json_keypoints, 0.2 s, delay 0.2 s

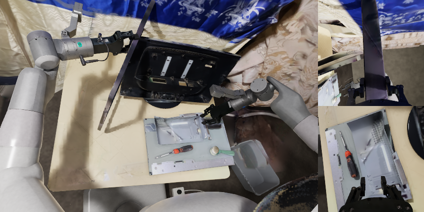R 381 -280 169, -13 51 -85, 96 -15 -24, 31. L 577 74 384, 32 -94 -7, -2 -8 100, 40. Camera 140 197 871, 37 -33 -87, -13 -94 31
{"right": {"points": [397.0, -341.8, 270.6, 356.7, -276.6, 174.7, 406.0, -284.3, 162.5]}, "left": {"points": [538.5, 187.4, 392.9, 576.4, 71.6, 414.1, 577.5, 76.6, 354.4]}}

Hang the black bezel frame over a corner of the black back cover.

{"right": {"points": [397.0, -341.8, 270.6, 356.2, -276.6, 174.8, 406.5, -284.3, 162.4]}, "left": {"points": [539.5, 186.1, 383.8, 577.9, 72.0, 385.3, 578.3, 73.6, 365.4]}}
